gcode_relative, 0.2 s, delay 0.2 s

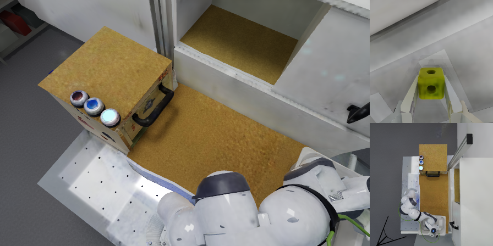R 328 -379 38, -3 1 -100, 90 -43 -3, 33. Camera 4 24 926, 37 22 -90, 53 -85 1

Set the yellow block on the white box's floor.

G91 G1 X0.4 Y-0.5 Z-2.7 A-0.2 B0.0 C0.1 S0.0
